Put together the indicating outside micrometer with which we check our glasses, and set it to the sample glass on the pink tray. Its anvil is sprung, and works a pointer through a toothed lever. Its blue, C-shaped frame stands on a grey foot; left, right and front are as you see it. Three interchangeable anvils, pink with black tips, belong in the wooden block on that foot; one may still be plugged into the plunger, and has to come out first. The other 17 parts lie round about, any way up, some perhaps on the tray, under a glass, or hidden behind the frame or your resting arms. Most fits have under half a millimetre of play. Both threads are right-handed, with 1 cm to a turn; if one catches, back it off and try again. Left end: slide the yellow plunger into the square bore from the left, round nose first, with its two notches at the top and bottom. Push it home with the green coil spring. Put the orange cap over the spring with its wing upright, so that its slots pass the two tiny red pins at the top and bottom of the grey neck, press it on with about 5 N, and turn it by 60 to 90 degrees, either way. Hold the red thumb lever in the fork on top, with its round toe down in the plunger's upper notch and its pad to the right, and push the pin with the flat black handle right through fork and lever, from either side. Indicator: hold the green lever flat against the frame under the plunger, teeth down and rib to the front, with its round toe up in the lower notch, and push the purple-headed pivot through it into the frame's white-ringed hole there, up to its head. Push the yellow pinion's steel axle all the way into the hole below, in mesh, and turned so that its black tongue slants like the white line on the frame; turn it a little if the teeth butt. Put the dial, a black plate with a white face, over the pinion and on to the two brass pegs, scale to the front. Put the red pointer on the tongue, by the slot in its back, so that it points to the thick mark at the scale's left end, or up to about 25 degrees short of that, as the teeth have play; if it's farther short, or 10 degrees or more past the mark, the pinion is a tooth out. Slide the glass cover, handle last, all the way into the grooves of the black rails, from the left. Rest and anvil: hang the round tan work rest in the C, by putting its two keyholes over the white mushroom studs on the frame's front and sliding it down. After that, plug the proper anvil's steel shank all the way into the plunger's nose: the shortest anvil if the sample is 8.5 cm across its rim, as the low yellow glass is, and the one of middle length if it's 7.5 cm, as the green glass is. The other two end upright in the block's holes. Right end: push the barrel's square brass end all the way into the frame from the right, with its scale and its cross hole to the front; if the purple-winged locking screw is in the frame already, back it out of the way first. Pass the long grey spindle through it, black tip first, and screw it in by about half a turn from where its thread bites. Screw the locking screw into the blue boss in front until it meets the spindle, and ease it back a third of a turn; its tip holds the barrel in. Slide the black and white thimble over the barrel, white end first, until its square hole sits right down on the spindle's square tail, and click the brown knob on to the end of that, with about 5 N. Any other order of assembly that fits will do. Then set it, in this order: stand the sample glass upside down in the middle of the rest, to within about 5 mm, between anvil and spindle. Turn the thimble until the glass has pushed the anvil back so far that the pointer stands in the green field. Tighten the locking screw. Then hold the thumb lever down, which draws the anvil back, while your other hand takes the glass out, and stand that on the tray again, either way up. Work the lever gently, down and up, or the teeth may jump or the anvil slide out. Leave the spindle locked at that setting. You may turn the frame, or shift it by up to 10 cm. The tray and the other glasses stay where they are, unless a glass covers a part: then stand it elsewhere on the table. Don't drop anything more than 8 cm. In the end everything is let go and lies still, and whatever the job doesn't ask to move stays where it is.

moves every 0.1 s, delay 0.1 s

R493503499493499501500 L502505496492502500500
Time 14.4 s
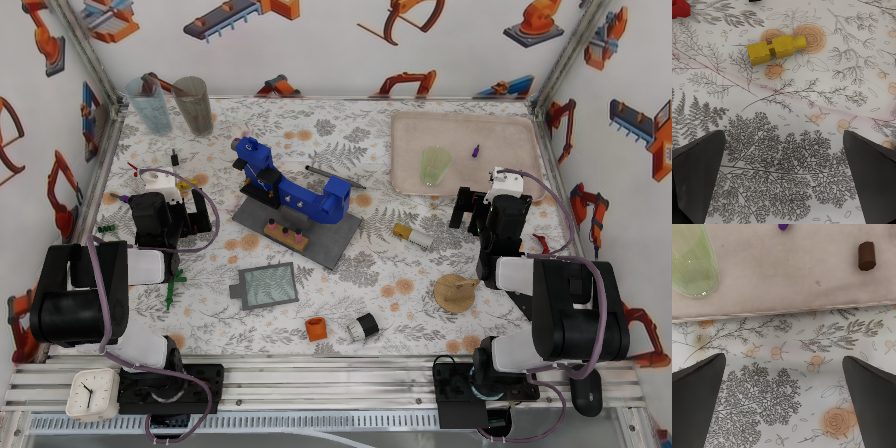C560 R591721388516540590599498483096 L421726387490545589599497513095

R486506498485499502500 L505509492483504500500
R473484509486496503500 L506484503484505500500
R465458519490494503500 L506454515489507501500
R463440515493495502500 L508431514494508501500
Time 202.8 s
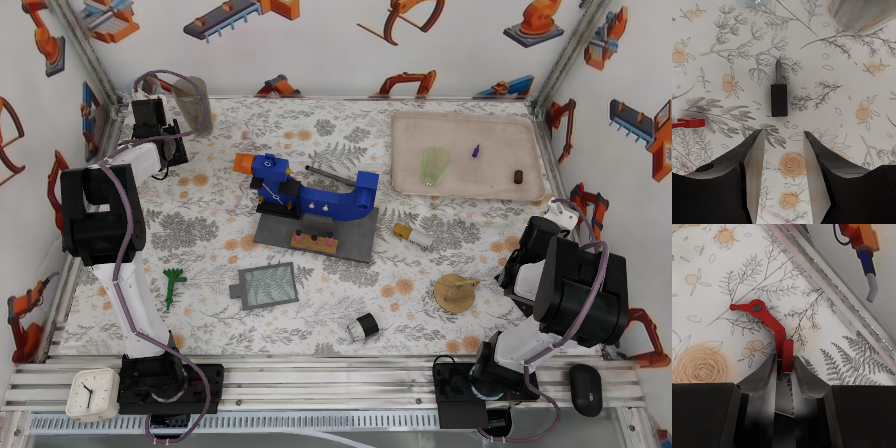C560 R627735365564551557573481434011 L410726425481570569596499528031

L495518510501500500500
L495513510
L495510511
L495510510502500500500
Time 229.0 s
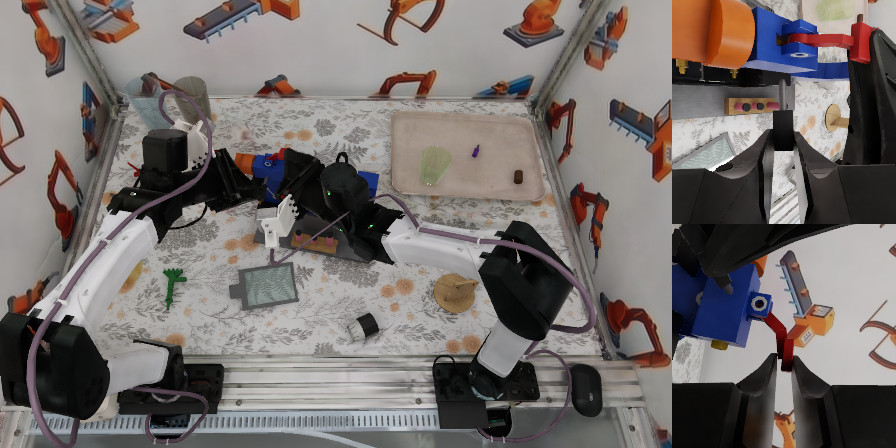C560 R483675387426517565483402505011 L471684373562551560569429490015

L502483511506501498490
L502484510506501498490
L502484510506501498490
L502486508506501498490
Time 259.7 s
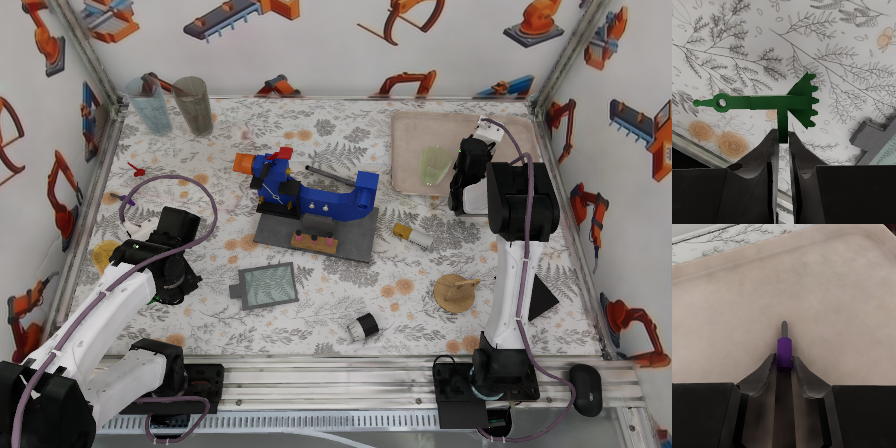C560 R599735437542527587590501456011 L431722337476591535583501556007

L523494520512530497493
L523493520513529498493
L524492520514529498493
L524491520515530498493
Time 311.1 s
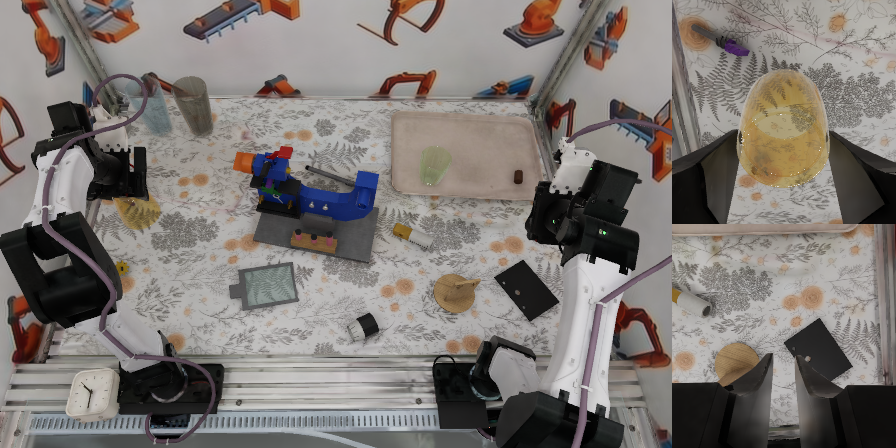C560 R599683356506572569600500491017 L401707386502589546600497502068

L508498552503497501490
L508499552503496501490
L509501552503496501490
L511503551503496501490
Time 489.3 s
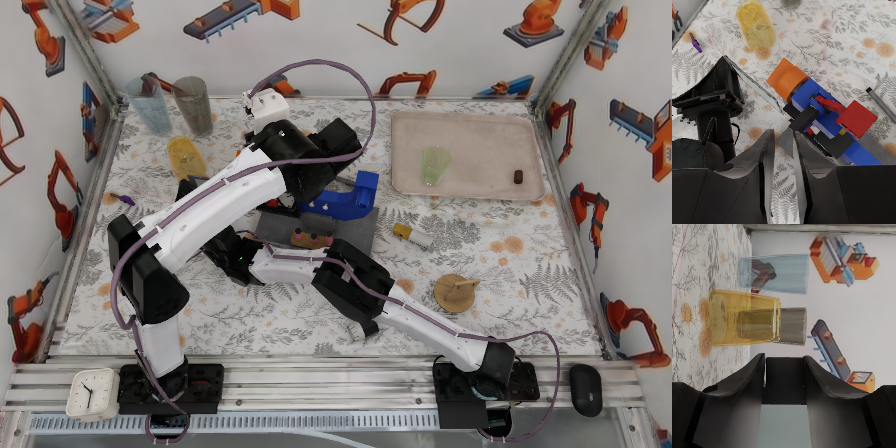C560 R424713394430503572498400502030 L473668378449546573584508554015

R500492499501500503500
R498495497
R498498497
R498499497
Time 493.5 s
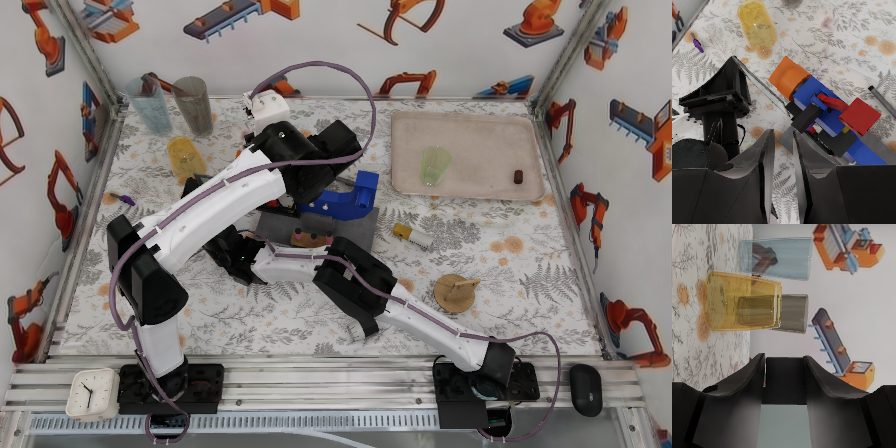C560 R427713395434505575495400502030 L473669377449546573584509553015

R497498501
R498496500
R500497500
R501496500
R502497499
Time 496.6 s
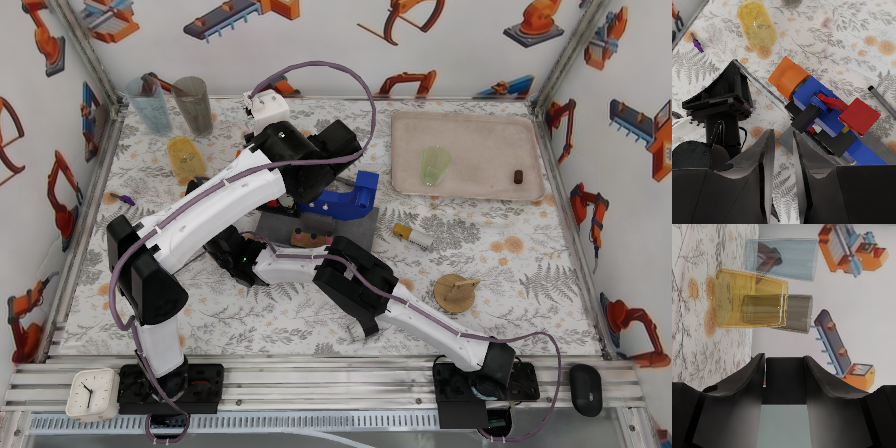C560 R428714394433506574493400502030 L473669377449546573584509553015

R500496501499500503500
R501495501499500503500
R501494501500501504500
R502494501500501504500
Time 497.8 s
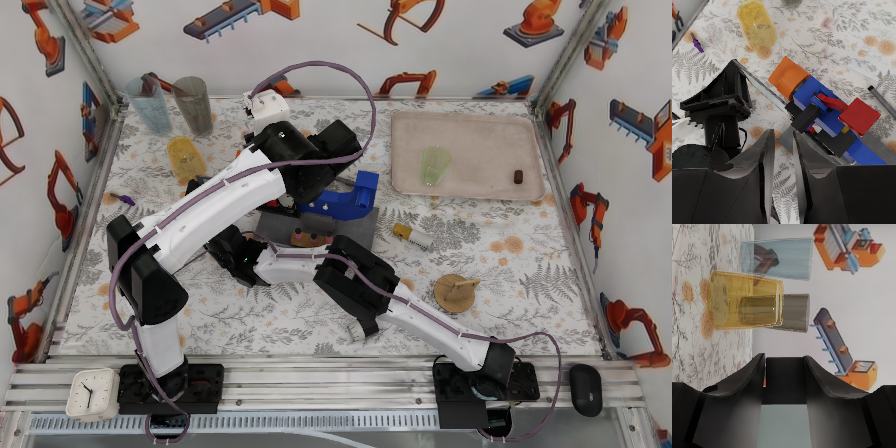C560 R429713394433504574497400503030 L473669377449546573584509553015

R506495501
R506495501
R505496502
R506496503
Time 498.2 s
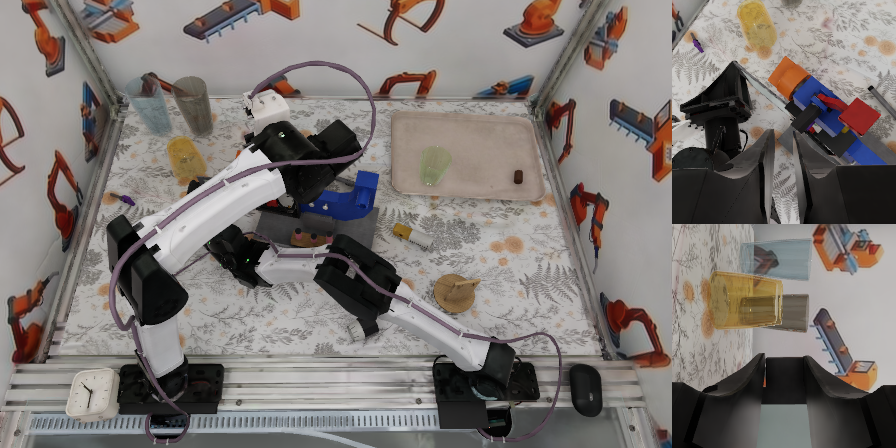C560 R429713393432504573498400503030 L473669377449546573584509553015

R506496504501502502500
R505496504501503501500
R505497505501503501500
R505496505501503501500
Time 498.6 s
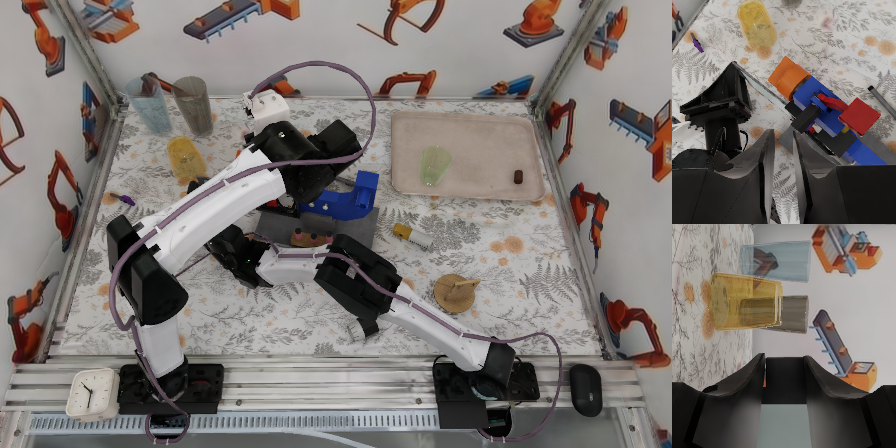C560 R429713393431504573498400503030 L473669377449546573584509553015

R505496505501503501500
R505496505501503501500
R505497505501503501500
R505496504501503501500
R505497504501503501500
R505497504501503501500
R505497504
R504498504
R501499502
R497499499
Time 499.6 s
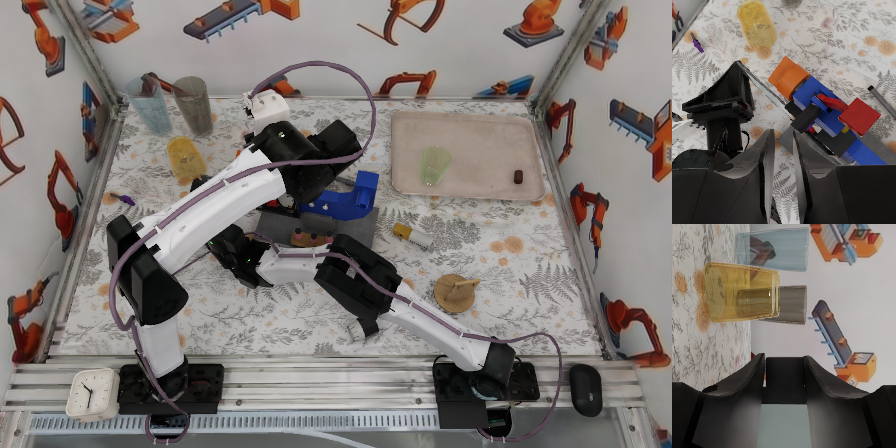C560 R431712394435503576499400503030 L473669377449546573584509553015

R495499497500496500500
R495499497500496500500
R495500497500496500500
R495500497500497500500
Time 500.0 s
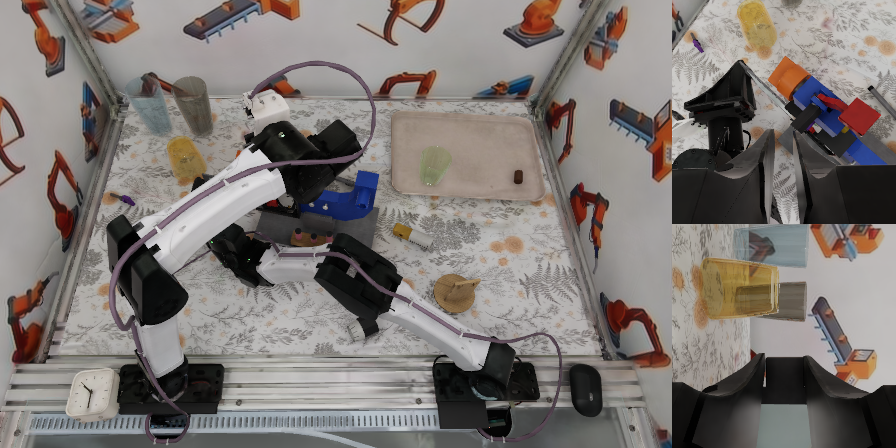C560 R432712395436502577500400503030 L473669377449546573584509553015

R495500497500497500500
R495500497
R496500497
R497497496501497501500
R500495496
R504496496
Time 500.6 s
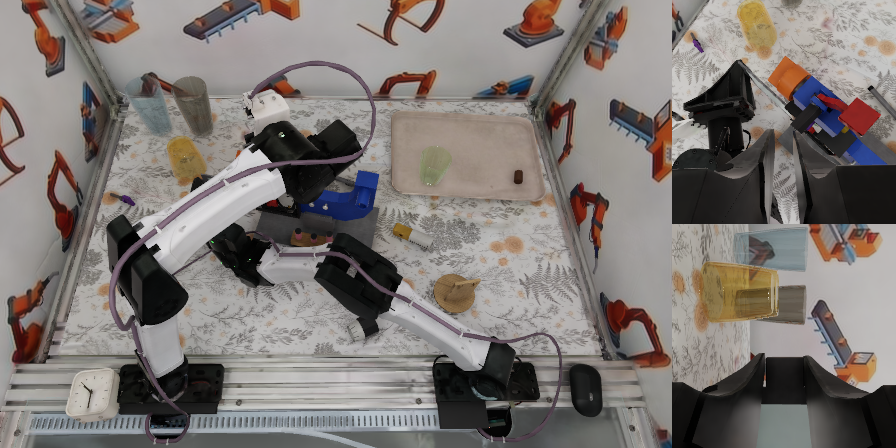C560 R431712395434502575500400503030 L473669377449546573584509553015

R508496496
R511496497
R513495497
R513495497
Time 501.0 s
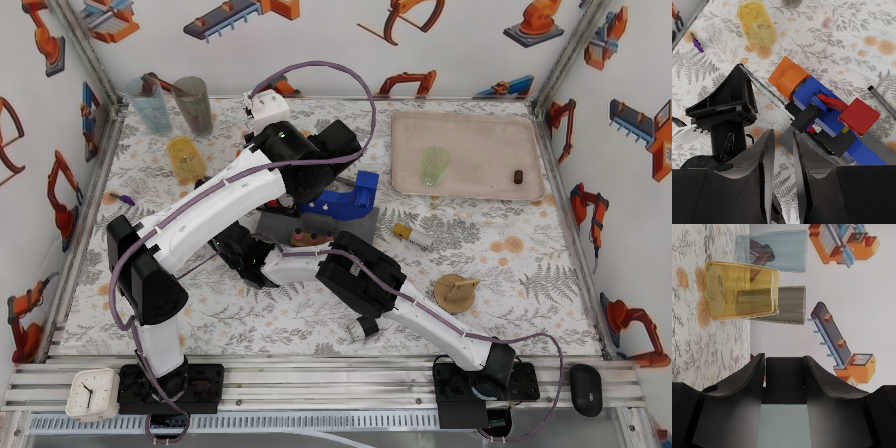C560 R433712393432502573500400502030 L473669377449546573584509553015

R514495498501501502500
R518495498501503502500
R521495499501505502500
R523496502500508501500
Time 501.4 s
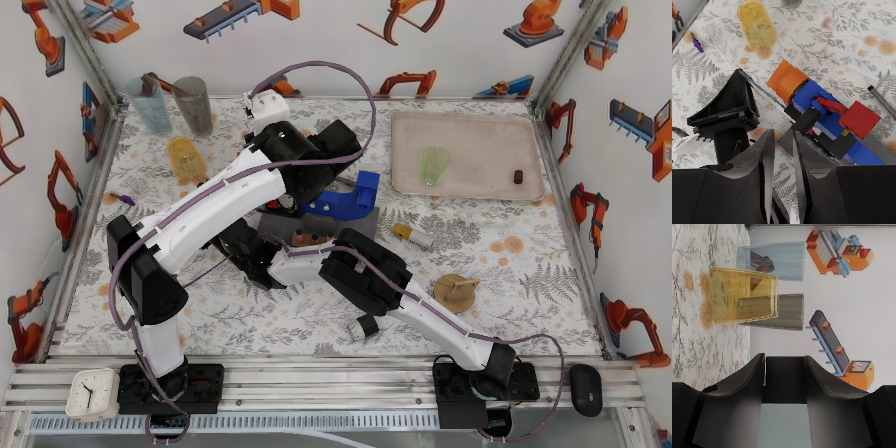C560 R434712390427501568500400502030 L473669377449546573584509553015

R525497506500510500500
R527498508500511500500
R528498510500512500500
R529498512500513500500
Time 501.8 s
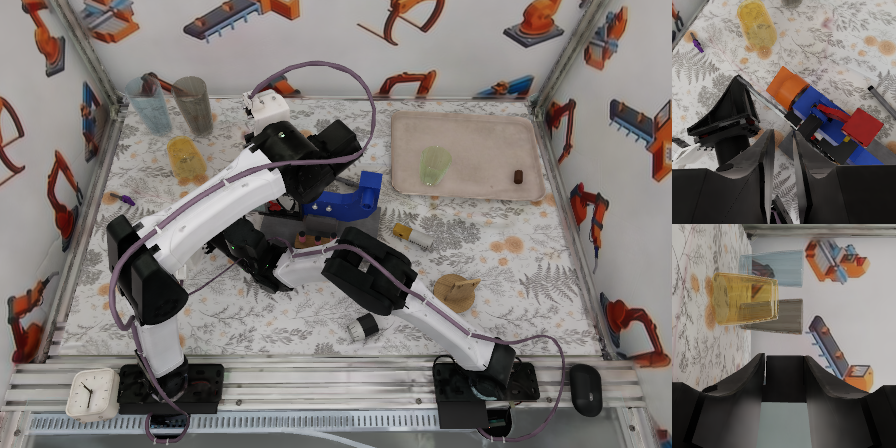C560 R436711388424501565500400503030 L473669377449546573584509553015

R530498513500514500500
R532498514501515500500
R533498515501516500500
R536498516501516500500
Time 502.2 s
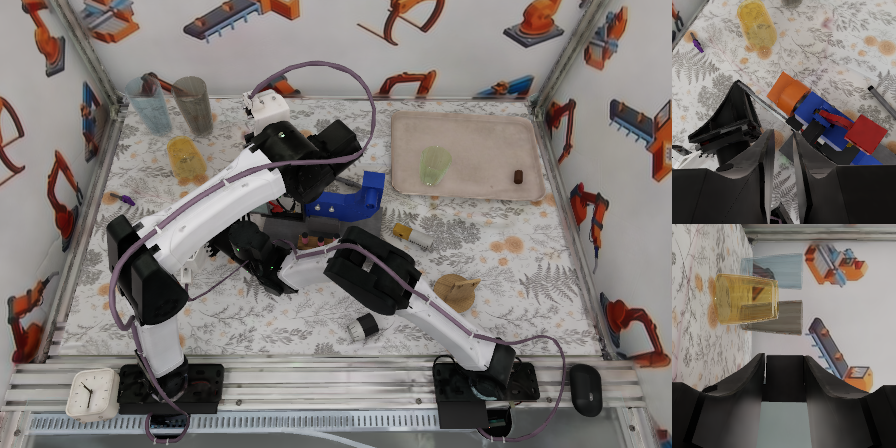C560 R437711385422501563500400503030 L473669377449546573584509553015

R537498517501516500500
R539498517500517500500
R539500518500517499500
R538501520500517499500
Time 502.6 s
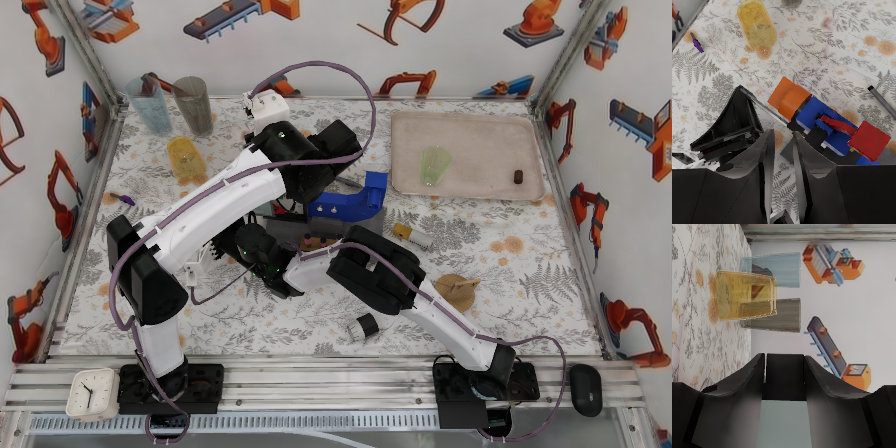C560 R440711384421501562501400503030 L473669377449546573584509553015

R537500522500518499500
R537500523500518499500
R539501524500519499500
R541502525500519499500
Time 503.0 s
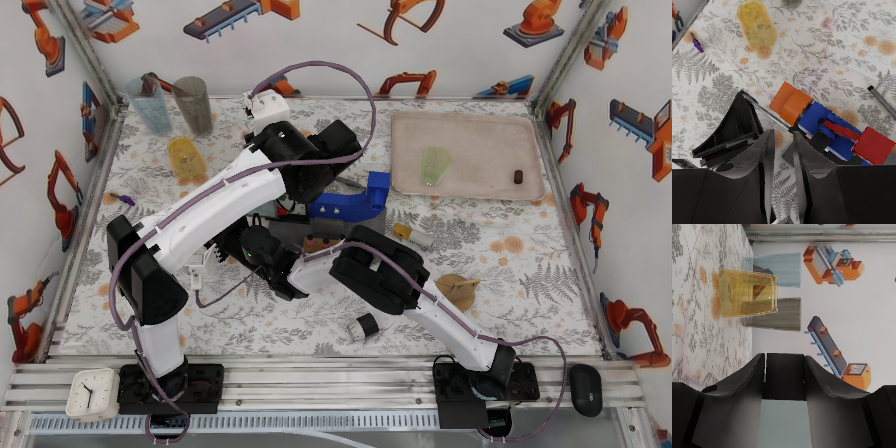C560 R442711382421501561501400503030 L473669377449546573584509553015

R541502526500520499500
R539502527500520498500
R537502528500520499500
R536502529500520499500
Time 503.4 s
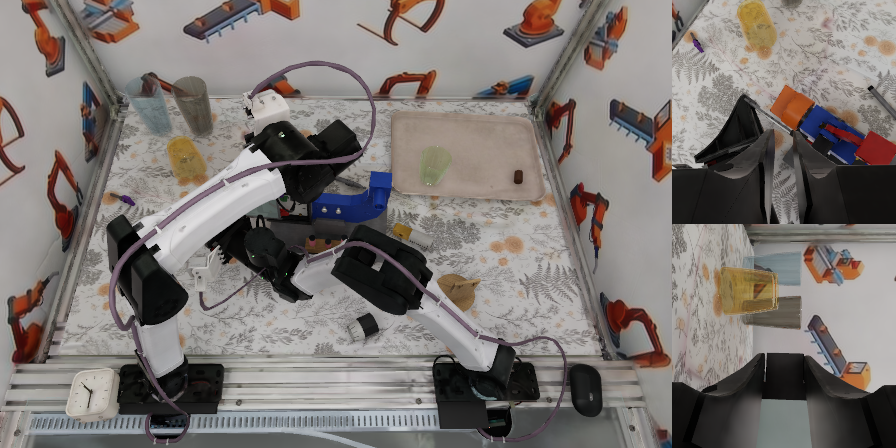C560 R443711381420501561501400503030 L473669377449546573584509553015

R535502529500520499500
R535502529500520498500
R533501528500519499500
R528500525500517499500
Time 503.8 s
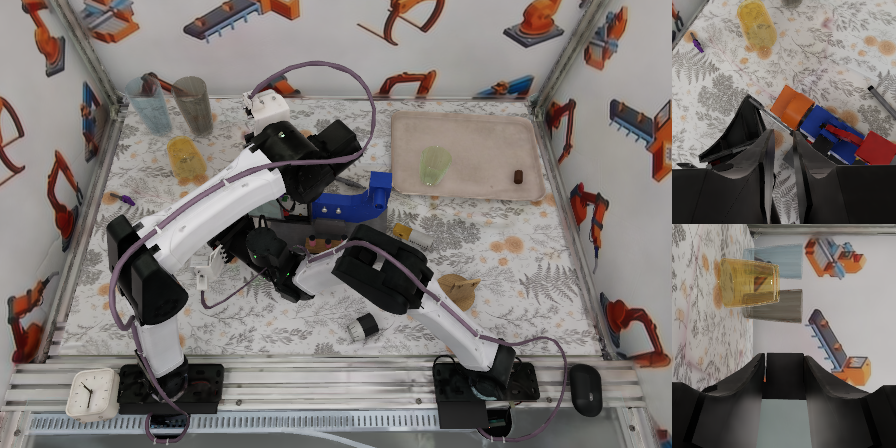C560 R445711382422502563500400503030 L473669377449546573584509553015

R528500525500517499500
R527500524500517499500
R527500524500516499500
R527500524500516499500
R527500524500516499500
R526501524500516499500
R526501524500516499500
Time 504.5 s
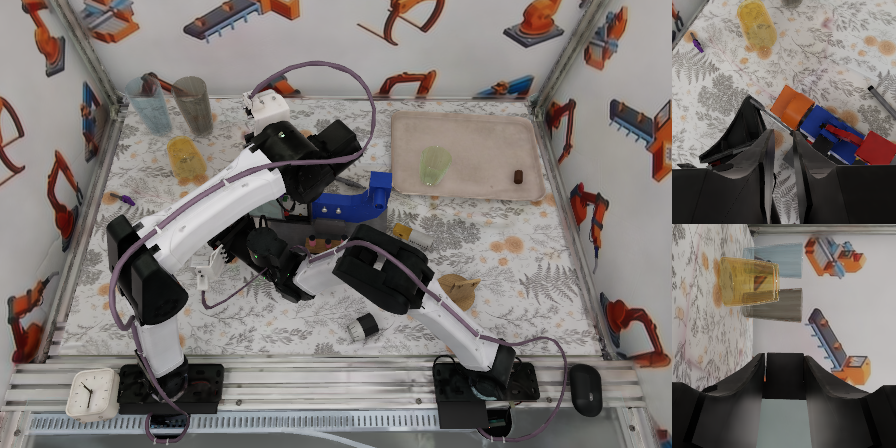C560 R445711382422502563500400503030 L473669377449546573584509553015

R526501524500516499500
R526501524500516499500
R526500524500516499500
R526501524500516499500
R526501524500516499500
R500500500500500500500
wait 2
R501500502
R501500502
R501500502500501500514
R501500502500501500511
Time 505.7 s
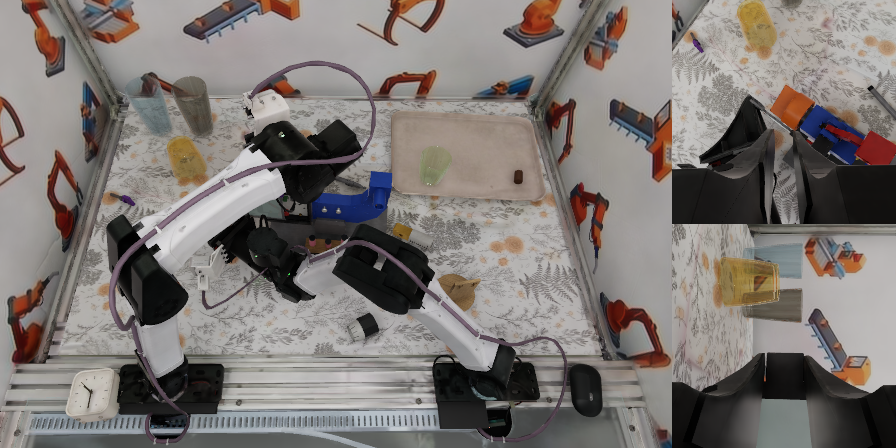C560 R445711382422502562500400503032 L473669377449546573584509553015

R501500502500501500507
R501499502
R501499502
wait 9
R502498499500502501500 L496506498492502501485
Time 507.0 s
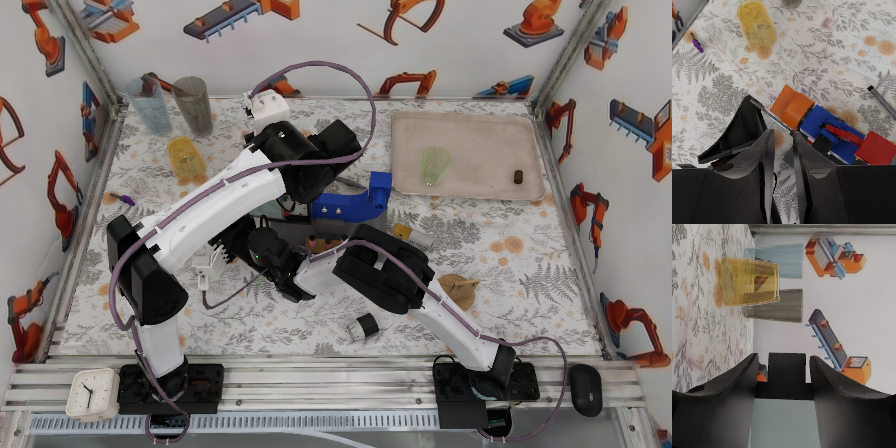C560 R445711382422502562500400503041 L473669377449546573584509553015

R504496497 L491511495484504503485
R507495491501503502500 L489515492476507504495
R510494484501503502500 L486517490473509505500
R516491476500503501500 L485517488470511505500
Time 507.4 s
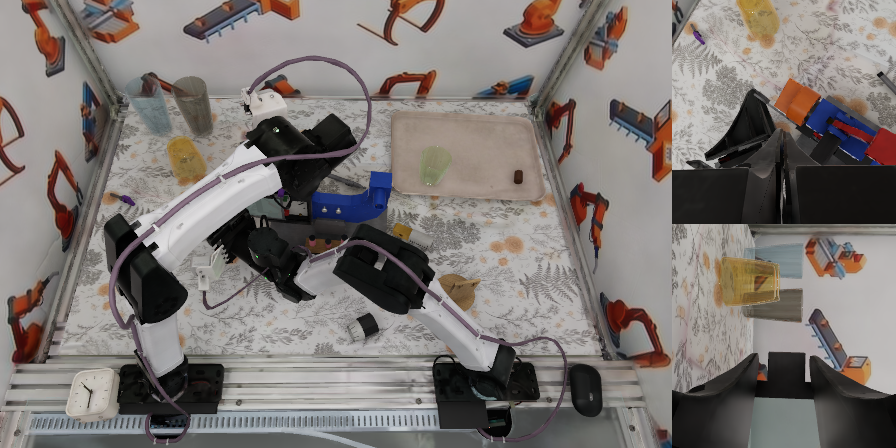C560 R446711382422502563500400503041 L471671377451554569586514550000

R518487469499502499500 L485519485469513505500
R521478468 L485516484470514504500
R518470466499499500500 L486515484472514503500
R509471463498495500500 L488511484476513502500
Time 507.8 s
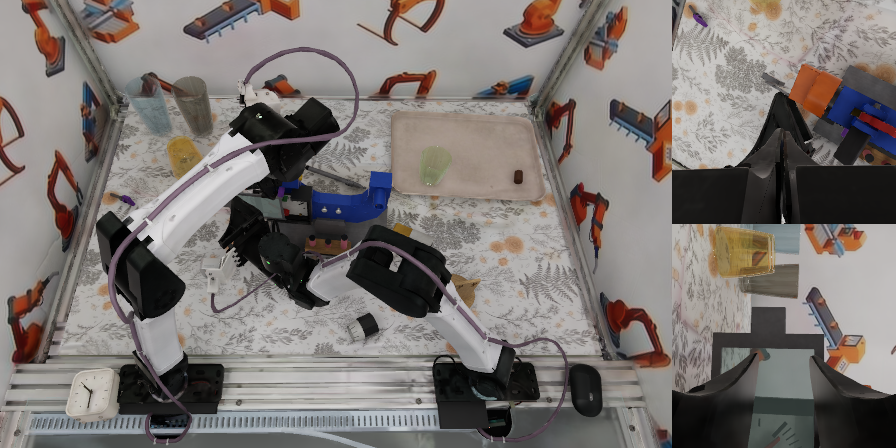C560 R456706379428504569498400504041 L467675376456569558589526537000

R506472460498492500500 L486509483478513501500
R505481457497490497500 L485508482479513500500
R505491454496488495500 L482507481479513500500
R495503457496487494500 L485505482483510500500
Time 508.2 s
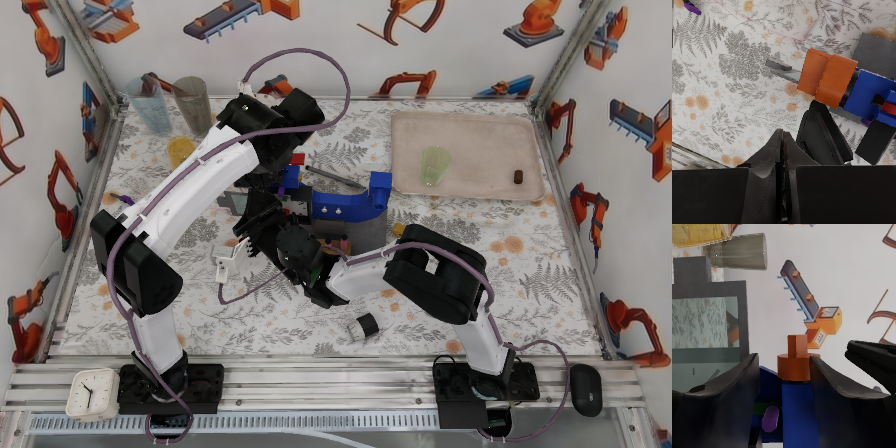C560 R467690377433499574504400501041 L464678375461578549592531523000

R495504455496486494500 L485507481483510500500
R499504454495486494500 L483509479481511500500
R507502451495486494500 L479510477479512500500
R498501456496486496500 L483507479483509500500
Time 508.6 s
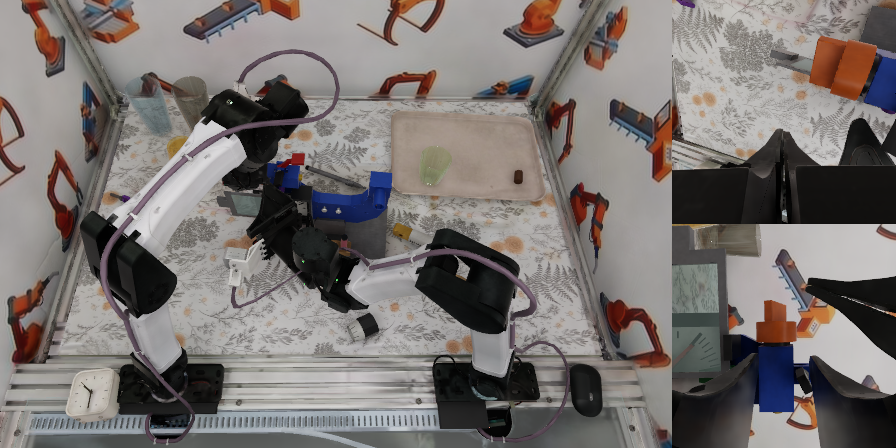C560 R475685373433500575503400503041 L460680373466584542594532512000

R500504457495487496500 L484507478483510500500
R504512457494487495500 L483508477482511499500
R513516454493488494500 L478509476479512499500
R502514460494487495500 L482507478483510499500
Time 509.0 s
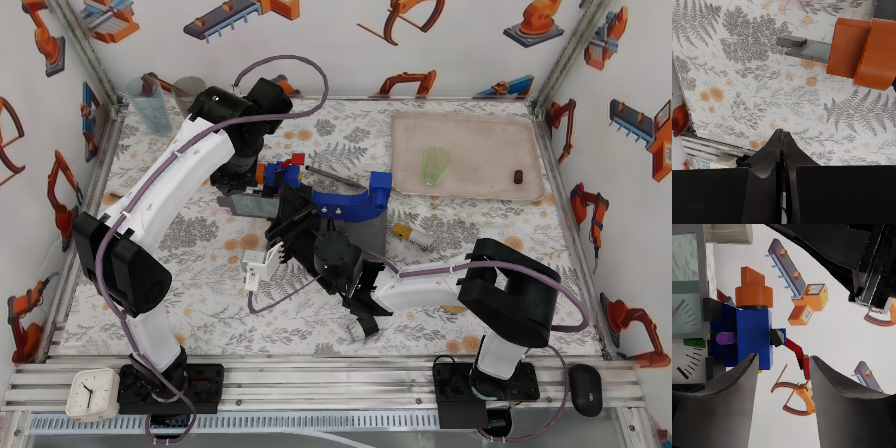C560 R484679368434500575504400504041 L456682372470589534595531502000

R504517463491489496500 L484506477483510499500
R508524465488490495500 L484507475482511498500
R517531463485491493500 L481508475481512498500
R509528466487490494500 L482507476483510498500
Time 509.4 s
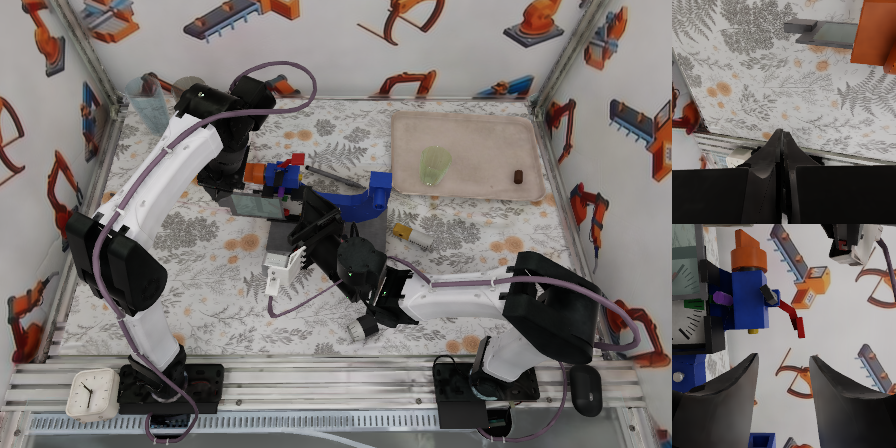C560 R495677364437502577506401508041 L451683370473593526595530492000

R510527470485491496500 L483507475483512496500
R513531473482493496500 L484508475482514493500
R514532474481493496500 L485508475482514492500
R515527479479495499500 L484508473482516489500
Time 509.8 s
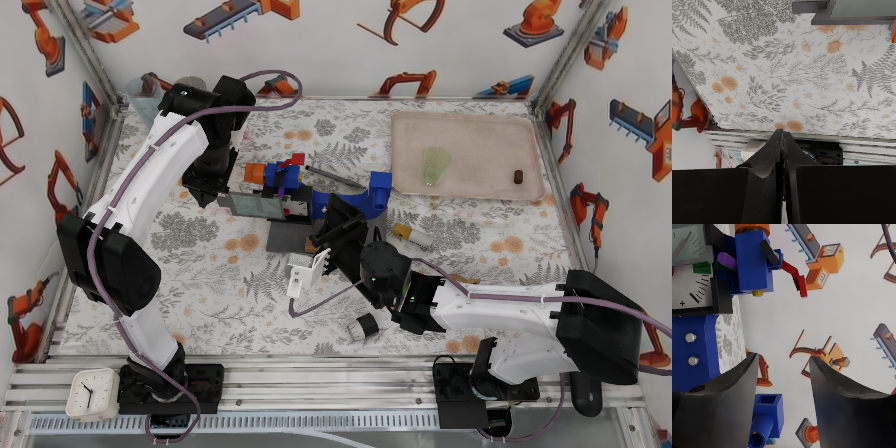C560 R505677361439508579511402518041 L445686367478596517595525481000

R516528485476498500500 L484509469481518486500
R516530490474500501500 L483510466481520482500
R513527493473501503500 L485509467483522480500
R511520494473503505500 L490509468486523478500
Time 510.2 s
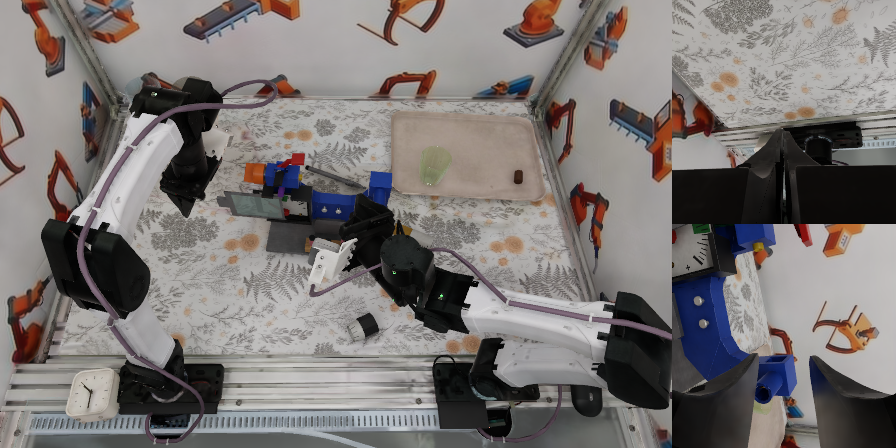C560 R518678362448519583521408534041 L436689362491600504593510465000

R510515494474504507500 L495509470489524476500
R511515490474504508500 L499508475494523474500
R513516487475505508500 L502508479499521473500
R514517484475506508500 L506507484503520472500
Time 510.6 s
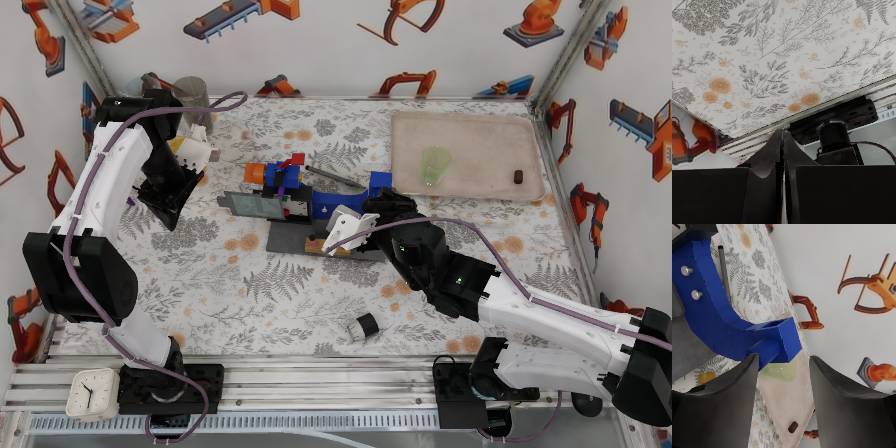C560 R527677365458528587536418544041 L432691357508600498587492452000

R515515482475506508500 L510507490506520471500
R517514480476507509500 L513507497509519471500
R519513479477508509500 L515508502510518470500
R520514476477509510500 L517508507512517470500
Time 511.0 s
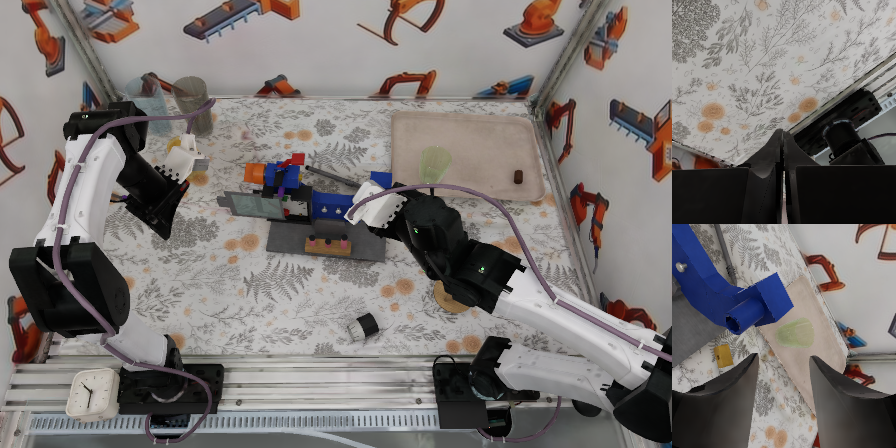C560 R538676365470537588554431548041 L430694354529596499576476439000

R520514474477509510500 L518508511513516470500
R521513471478511511500 L520510516513515470500
R522512469479512511500 L522512520512515469500
R521513467480511511500 L523515526512513469500
